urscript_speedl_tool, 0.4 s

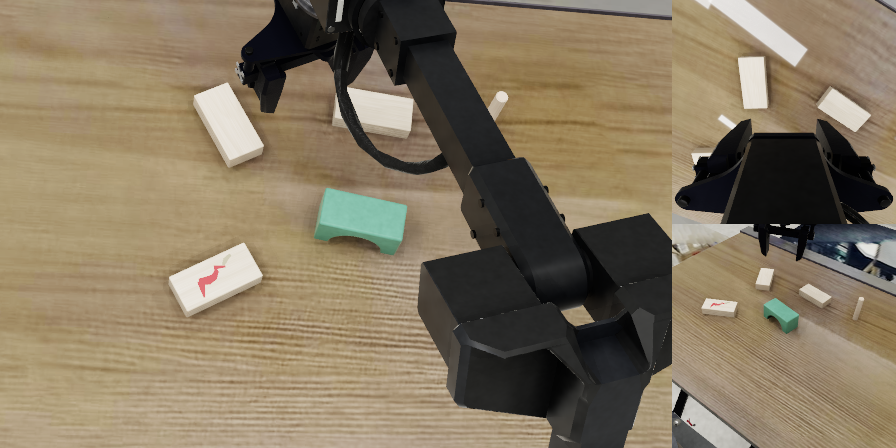R 83 637 388, -3 100 -1, 89 3 46, 52. Camera 729, 15 90 40, 99 -16 0

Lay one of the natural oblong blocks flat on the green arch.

speedl(in_tool([0.022, -0.032, 0.053, 0.01, -0.02, 0.01]), a=5)
rq_move(20)
